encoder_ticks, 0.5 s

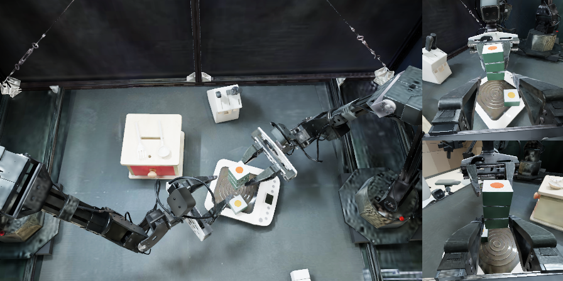R joints -46 16 52 -80 -79 22, 60 -104 119, -52 84 -12, 85 53 -1, 37. L joints -16 23 30 -60 -61 33, 23 -49 140, 53 -84 -13, -84 -54 0, 49. Camera -265 -12 972, 45 -2 -89, -4 -100 0
1530,2230,2640,1141,1152,2296,37,1866,2305,2390,1367,1357,2419,49

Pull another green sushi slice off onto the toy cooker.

1530,2230,2640,1141,1152,2296,0,1928,2339,2331,1436,1403,2372,50
